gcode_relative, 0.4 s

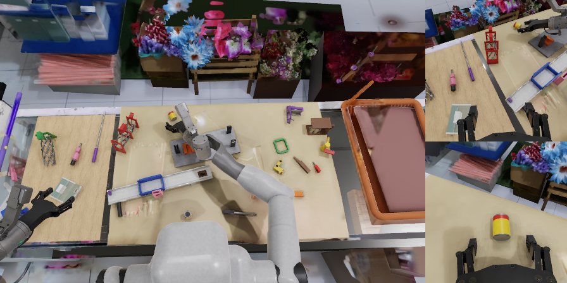R 631 109 23, 73 46 -50, 49 -87 -8, 72. L 256 430 257, 75 -31 -59, -37 -93 2, 72. Camera 41 -40 1125, 40 -1 -92, -3 -100 -1

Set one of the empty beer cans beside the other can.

T1 G91 G1 X9.9 Y2.5 Z1.3 A-3.8 B-2.6 C-0.8 S72.4
